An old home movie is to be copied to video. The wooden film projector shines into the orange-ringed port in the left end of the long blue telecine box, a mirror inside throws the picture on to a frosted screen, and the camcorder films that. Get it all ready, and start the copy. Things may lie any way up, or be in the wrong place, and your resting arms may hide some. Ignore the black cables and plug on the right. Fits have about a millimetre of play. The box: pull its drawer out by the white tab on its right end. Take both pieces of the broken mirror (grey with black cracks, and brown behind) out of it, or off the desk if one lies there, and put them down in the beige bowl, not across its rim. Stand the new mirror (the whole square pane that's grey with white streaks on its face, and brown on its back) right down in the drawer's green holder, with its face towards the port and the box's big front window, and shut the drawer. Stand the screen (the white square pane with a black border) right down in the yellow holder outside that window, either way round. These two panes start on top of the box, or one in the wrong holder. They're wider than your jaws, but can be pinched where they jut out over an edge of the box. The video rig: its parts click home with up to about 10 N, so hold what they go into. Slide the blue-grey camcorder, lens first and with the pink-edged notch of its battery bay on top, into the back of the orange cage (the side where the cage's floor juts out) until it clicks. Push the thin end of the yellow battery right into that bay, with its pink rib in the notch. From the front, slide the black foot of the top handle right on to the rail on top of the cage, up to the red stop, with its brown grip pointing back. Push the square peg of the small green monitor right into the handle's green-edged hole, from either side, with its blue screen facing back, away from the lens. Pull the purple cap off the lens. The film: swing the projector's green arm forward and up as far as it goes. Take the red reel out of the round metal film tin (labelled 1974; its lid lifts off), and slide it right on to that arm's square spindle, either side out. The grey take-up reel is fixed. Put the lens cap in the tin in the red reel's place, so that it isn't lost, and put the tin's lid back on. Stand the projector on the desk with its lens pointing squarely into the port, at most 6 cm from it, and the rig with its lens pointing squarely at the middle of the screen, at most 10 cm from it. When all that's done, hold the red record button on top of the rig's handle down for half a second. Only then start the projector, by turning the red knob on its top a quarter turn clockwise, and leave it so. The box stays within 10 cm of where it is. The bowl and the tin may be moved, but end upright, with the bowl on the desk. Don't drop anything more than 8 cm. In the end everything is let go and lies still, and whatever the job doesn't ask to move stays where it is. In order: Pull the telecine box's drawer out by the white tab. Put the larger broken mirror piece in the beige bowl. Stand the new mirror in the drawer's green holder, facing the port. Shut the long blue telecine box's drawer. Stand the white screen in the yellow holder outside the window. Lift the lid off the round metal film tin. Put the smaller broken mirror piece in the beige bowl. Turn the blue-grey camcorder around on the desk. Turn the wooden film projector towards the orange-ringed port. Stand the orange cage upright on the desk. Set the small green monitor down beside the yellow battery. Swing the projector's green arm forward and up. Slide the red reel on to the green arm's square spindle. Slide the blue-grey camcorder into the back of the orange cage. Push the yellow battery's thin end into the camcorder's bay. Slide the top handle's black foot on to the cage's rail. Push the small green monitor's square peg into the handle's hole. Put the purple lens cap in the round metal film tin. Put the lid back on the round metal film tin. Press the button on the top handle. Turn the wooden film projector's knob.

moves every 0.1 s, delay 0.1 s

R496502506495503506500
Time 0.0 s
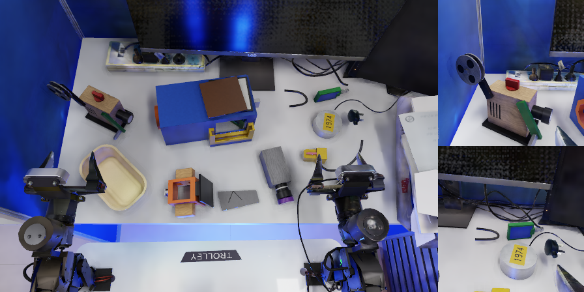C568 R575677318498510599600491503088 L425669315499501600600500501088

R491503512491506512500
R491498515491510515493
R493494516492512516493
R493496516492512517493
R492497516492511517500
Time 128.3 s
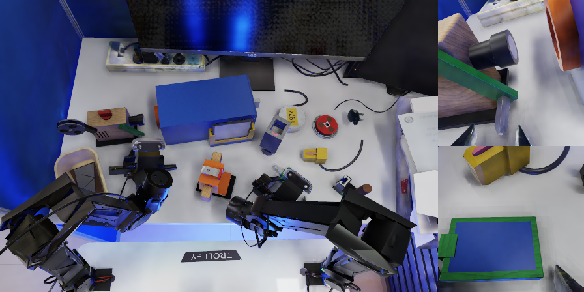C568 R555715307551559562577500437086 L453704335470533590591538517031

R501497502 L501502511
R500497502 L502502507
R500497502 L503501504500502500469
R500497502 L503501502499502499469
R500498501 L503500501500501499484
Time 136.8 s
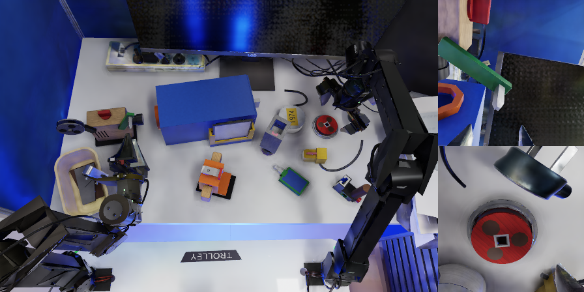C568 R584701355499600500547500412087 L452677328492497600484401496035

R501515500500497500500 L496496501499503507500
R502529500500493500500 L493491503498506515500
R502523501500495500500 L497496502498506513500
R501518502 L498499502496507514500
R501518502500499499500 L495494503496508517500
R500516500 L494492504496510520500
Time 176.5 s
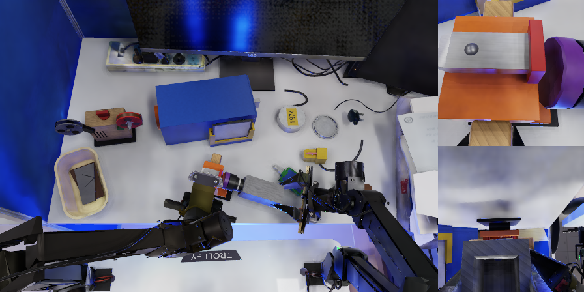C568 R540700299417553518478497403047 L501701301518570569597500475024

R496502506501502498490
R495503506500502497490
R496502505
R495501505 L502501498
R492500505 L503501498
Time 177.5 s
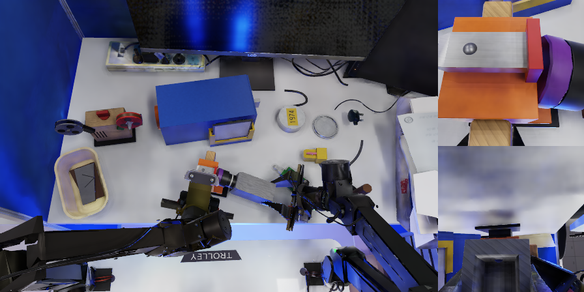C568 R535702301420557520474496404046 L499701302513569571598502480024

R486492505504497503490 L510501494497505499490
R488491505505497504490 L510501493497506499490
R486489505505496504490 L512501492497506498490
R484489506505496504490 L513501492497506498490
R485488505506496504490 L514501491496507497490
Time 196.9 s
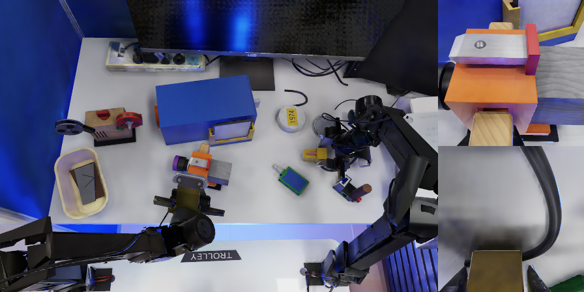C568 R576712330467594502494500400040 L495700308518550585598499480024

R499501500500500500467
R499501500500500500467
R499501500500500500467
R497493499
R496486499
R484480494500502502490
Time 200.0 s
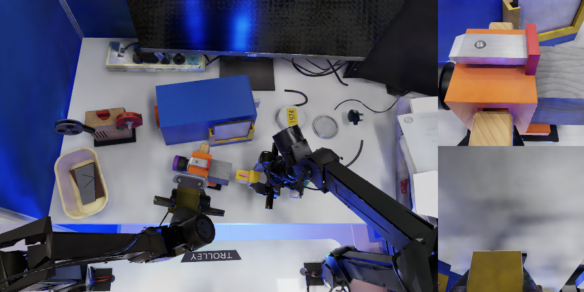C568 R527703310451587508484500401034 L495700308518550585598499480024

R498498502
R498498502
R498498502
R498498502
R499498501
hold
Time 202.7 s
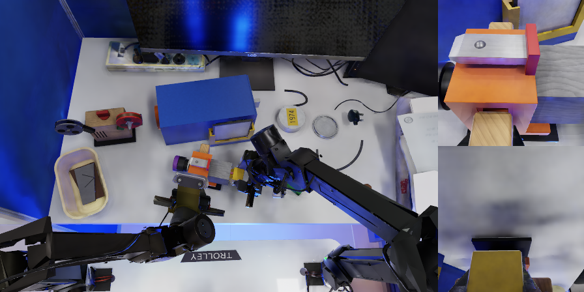C568 R517703312452587511479501402034 L495700308518550585598499479024

R479486506504497509490 L526499488494510492490
R480485506504497509490 L526499488494510492490
R479484506504496510490 L528499486494511491490
R477482507504496511490 L531498485493512491490
R475482507505496511490 L532498485493513490490
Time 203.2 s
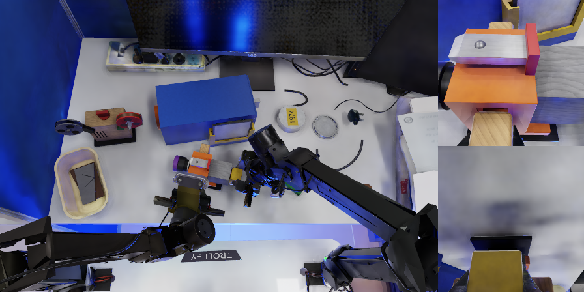C568 R516703312452587511479500402034 L495700307518550585598499479024

R475482507505496511490 L532498484493513490490
R476481507505496511490 L532498484493513490490
R476482507504496512490 L532498485493513490490
R476482507504496512490 L532498485493513490490
R475482507504496512490 L532498484493513490490
R475482507504496512490 L532498485493513490490
R476481507505496512490 L532498485493513490490
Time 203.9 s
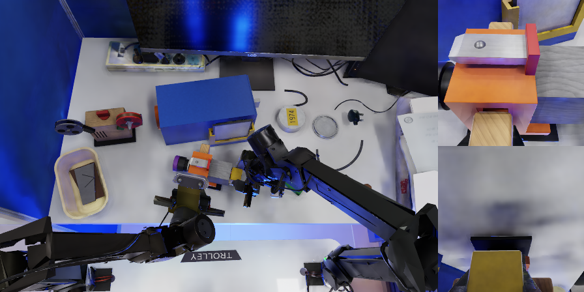C568 R516703312452587511479501402034 L495700307518550585598500479024

R475481507505496512490 L532498484493513490490
R475482507505496512490 L532498484493513490490
R476482507505496512490 L532498485493513490490
R482487506503497509490 L522499489495509493490
R489492504502498505490 L512500494497505496490
R493496503501499503490 L507500497498502497490
R497499502500500501490 L501501500500500499490
R497499502501500501519
R497499502501500501519
R497499502501500501515
hold
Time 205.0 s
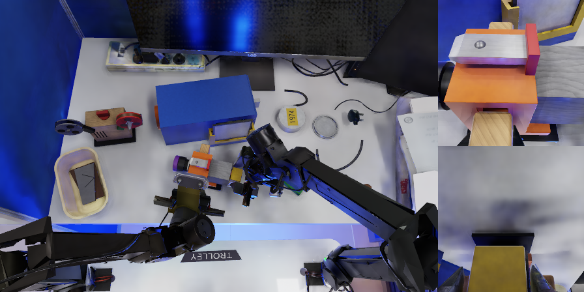C568 R515703312452587511479501402051 L495700307519550585598499479024

hold
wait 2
R507487498
R515474496
R514477496
R514488495502496496500
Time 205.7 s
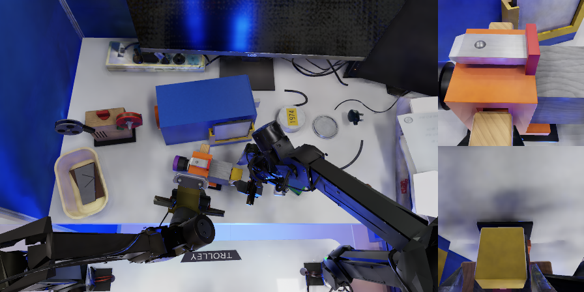C568 R517697312451586512478501402052 L495700307519550585598499479024

R515494493503492493500
R521492494507488490500
R526492494509486488500
R529492493509485487500
R530493492510484486500
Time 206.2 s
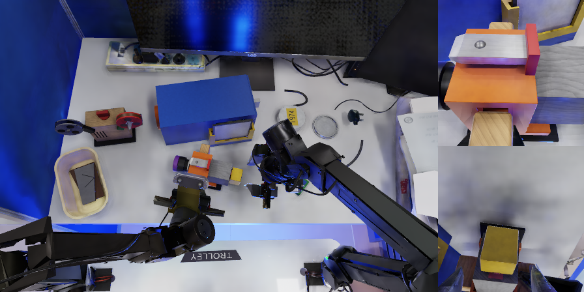C568 R525692310458590512494511401052 L495700307519550585598499479024

R531494492510484486500
R532495491510484486500
R534497490509484486500
R534498490509484485500
R534498490509484485500
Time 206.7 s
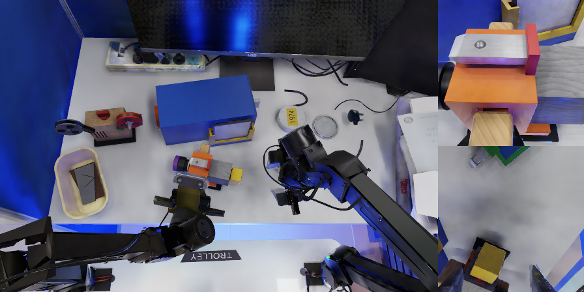C568 R538688306471594519521526406052 L495700307519550585598499479024

R535498490509484485500
R535499490509484485500
R535499490509484485500
R535500490509484485500
R535500490509484485500
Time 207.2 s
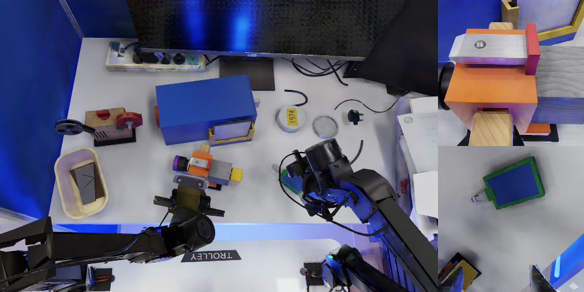C568 R552686302483594529548534419052 L495700307519550585598499479024

R535501490508484485500
R534501491508483485500
R533502491508483484500
R532502491508482484500
R531502492507483485500
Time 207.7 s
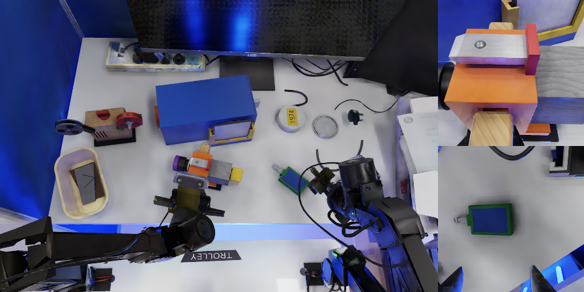C568 R567686298492591541572534439052 L495700307519550585598499479024

R528502493507483486500
R524502494507483488500
R521502495506483489500
R520502496507483489496
R520502497508482488500
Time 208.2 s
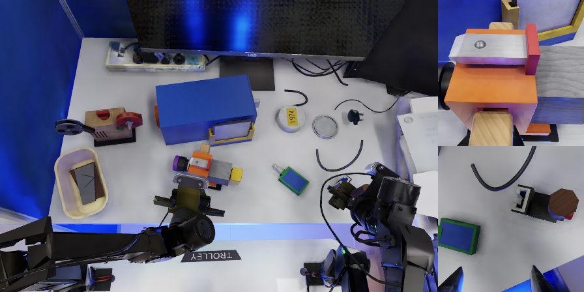C568 R581686295499586552587526458051 L495700307519550585598499479024

R521502498508481487500
R520502498508480487500
R511501500506485491500
R508501500506485492500
R510502500506487492500
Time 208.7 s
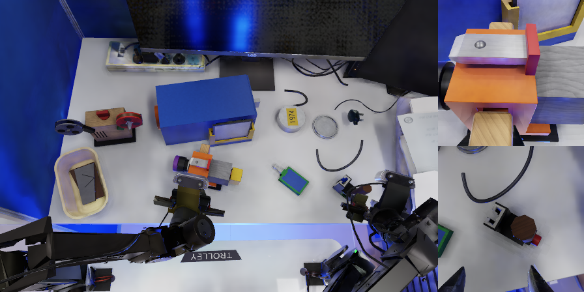C568 R590687293500579561597515480048 L495700307519550585598499479024

R509503500505488492500
R504501501504491495500
R504501502504492496500
R505502502504492496500
R506502502504492495500
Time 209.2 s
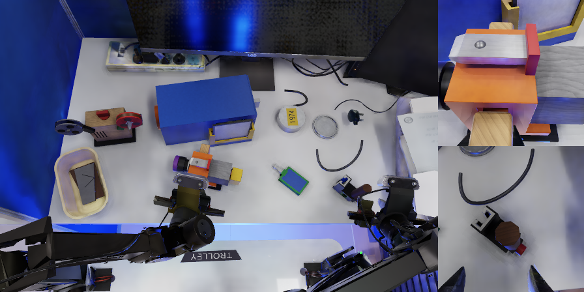C568 R595688293499575566600507493048 L495700307519550585598499479024

R506501502505492495500
R506501502505493495500
R503500502504494497500
R500499501503496498500
R499499501
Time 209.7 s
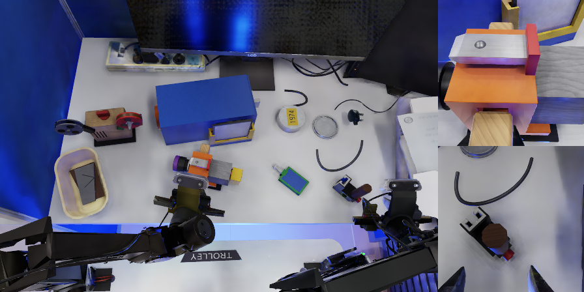C568 R598689293498572569600501502048 L495700307519550585598499479024

R498499501
R497500501
R497500501
R498500501
hold
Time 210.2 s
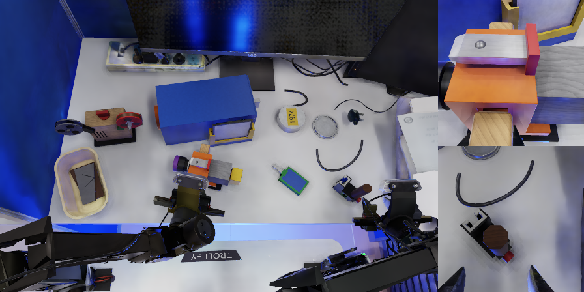C568 R598689293497571570600500504048 L495700307519550585598499479024

hold
hold
R499510511 L502491500
R498520522 L502481500499501499490
R503516518499503499500 L502481500
R508511514499505499500 L505483503503505497490
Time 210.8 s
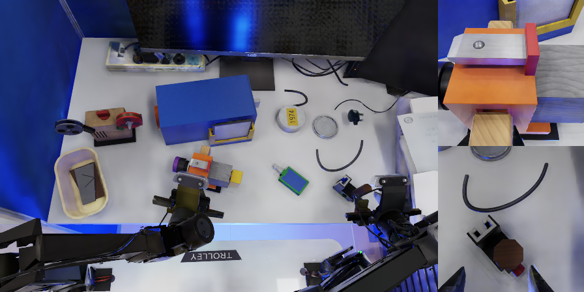C568 R595694298494571570600502507048 L495699306520554582597500476024

R507511513500504499500 L507483505506509496490
R506508509500503498500 L511483505506514496490
R507503505500503498500 L515482505506518495490
R506501502499502498460 L517482505506520495490
R504501501499502498460 L518482504505521495490
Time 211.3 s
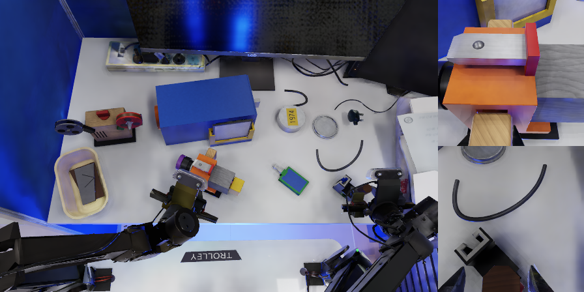C568 R596697303495571570600502505041 L495700305536555575590500457024

R504500500499502498467 L519481503505521495490
R504501500499502499478 L519481503505521494490
R504501500499502499478 L519481502506522494490
R504500500500502498478 L518481502506522493490
R504500500 L518481501505522493490
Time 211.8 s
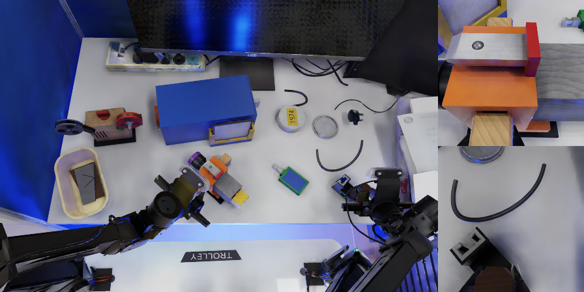C568 R596698303496571570600502504022 L499700304558556559571500430024

R503501499 L519480501505522493490
R500492500500498498490 L517484502506517494490
R499483500502496496490 L515489503506513494490
R493477502506490492490 L511496505506506495490
R486477504510485490490 L508502505505502496490
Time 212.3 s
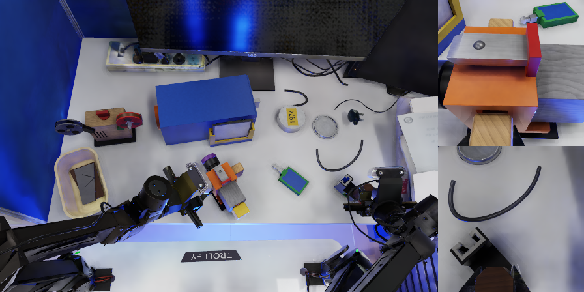C568 R597695302498571570600497505022 L504700303574553541550498413024

R481477505511482489490 L504501505503500497490
R479477506511482488490 L501501504
R477478507512482488490 L499501503
R476479507512481489490 L499501503
R474480507512481489490 L499501503
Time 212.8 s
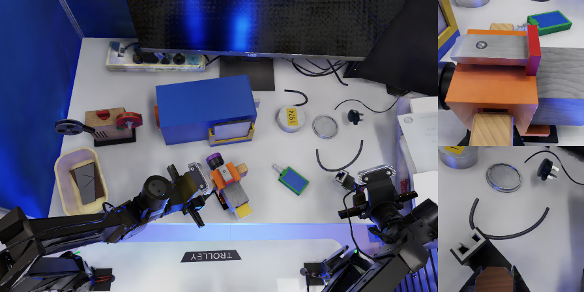C568 R590687304493561579593476527022 L506700303577549541548498412024

R472481507512482488490 L499501503
R471482508512482488490 L499501503
R472483508511483488490 L499501503
R473484508511484488490 L499501503
R473485508511485488490 L499501503
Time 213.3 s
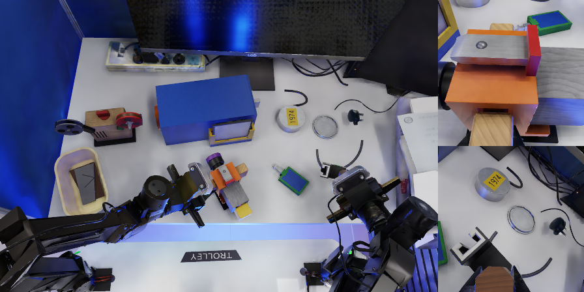C568 R577680306480549584576453546022 L506700303577549541548498412024

R473486508511485488490 L499501503
R473486508511486488490 L499501503
R472486509512486488490 L499501503
R472486509512487488490 L499501503
R472486509513487488490 L499501503
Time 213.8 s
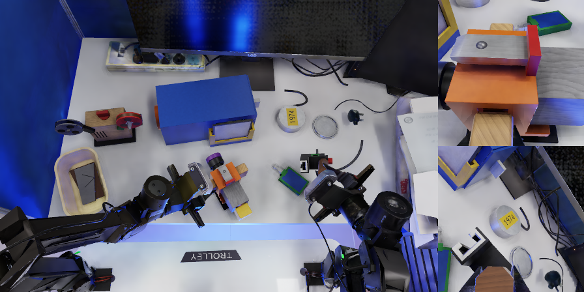C568 R563676309465542584551434554022 L506700303577549541548498412024

R472487510513486488490 L499501503
R471488510513486488490 L499501503
R470487509514486488490 L499501503
R470487509514486488490 L499501503
R470487509514485488490 L499501503
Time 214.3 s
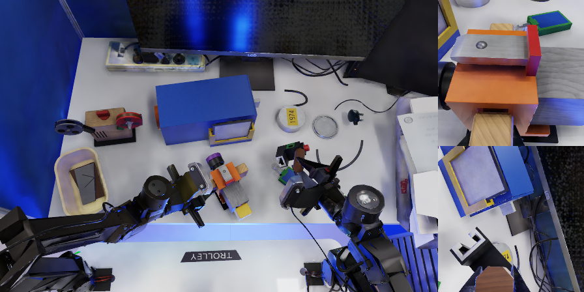C568 R549674312453537580524418552022 L506700303577549541548498412024

R470488508514485488490 L499501503
R470487507515485489490 L499501503
R470486507515484489490 L499501503
R470486506515484489490 L499501503
R470486505515483490490 L499501503
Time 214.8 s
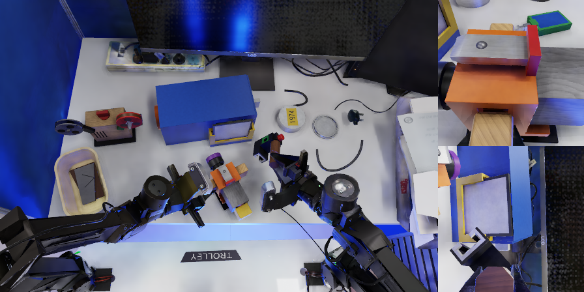C568 R535675314441537572494409541022 L506700303577549541548498412024

R470487504515483490490 L499501503
R471488503515483490490 L499501503
R471490502515483490490 L499501503
R473491501514483490490 L499501503
R474492500514482490490 L499501503
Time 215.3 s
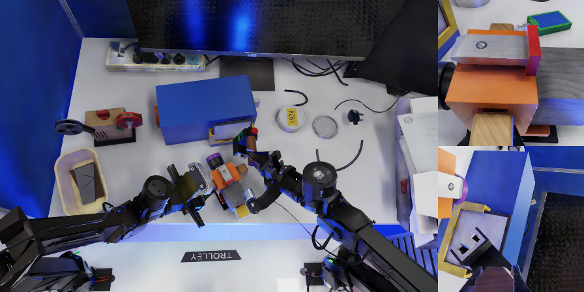C568 R523676316431538562468408521022 L506700303577549541548498412024

R476493499514482490490 L499501503
R477494498514482490490 L499501503
R479496497514482490490 L499501503
R481496497513483491490 L499501503
R487495497510488495490 L499501503
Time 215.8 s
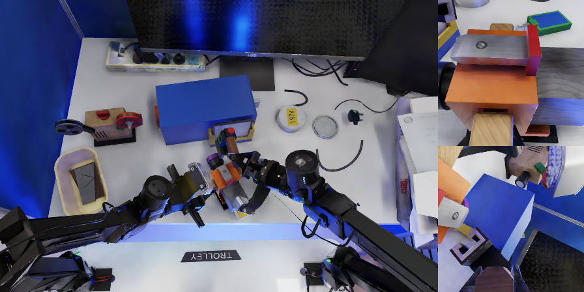C568 R514678315424543549448414495022 L506700303577549541548498412024

R489496496509489495490 L499501503
R490497496508489494490 L499501503
R490497496508488494490 L499501503
R493496496506492497490 L499501503
R494497495506492497490 L499501503
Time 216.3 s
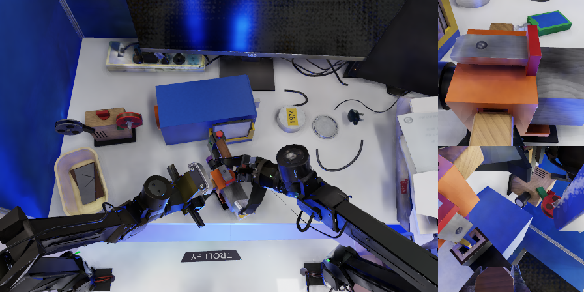C568 R510679314422547542441422479022 L506700303577549541548498412024

R493497495506491496490 L499501503
R493498495507490495490 L499501503
R493498495507490496490 L499501503
R495496497505493499490 L499501503
R496494498503496501490 L499501503
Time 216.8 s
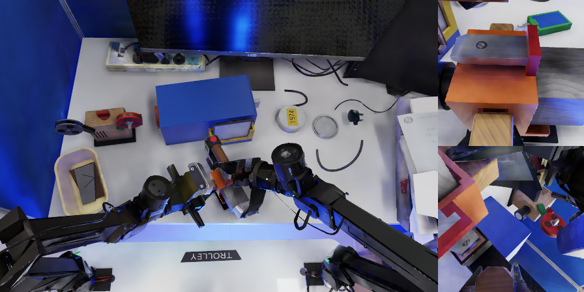C568 R509681312422551537438429467022 L506700303577549541548498412024

R496492499502497502490 L499501503
R497492499502498502490 L499501503
R497493499502498502490 L499501503
R497493499501498502490 L499501503
R497493500 L499501503
R498495500 L499501503
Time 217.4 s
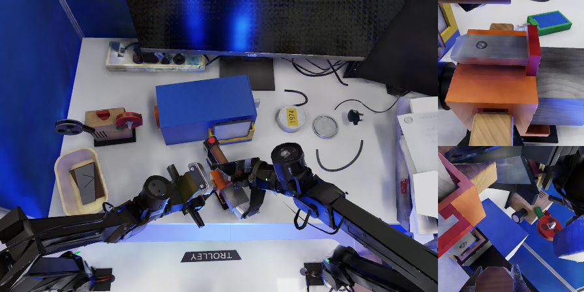C568 R508681312421550535439429465022 L506700303577549541548498412024

R500498500 L499501503
L499501503
L499501503
L499501503
L499501503
R501500500501502498490 L499501503
R501499499501504495490 L499501503
R503500497501504495490 L499501503
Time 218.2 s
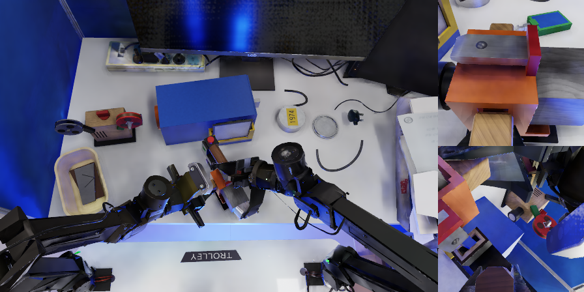C568 R508679312421550536439430464022 L506700303577549541548498412024

R504502497500503497490 L499501503
R504503498 L499501503
R503505499 L499501503
R502505499 L499501503
R502504500 L499501503
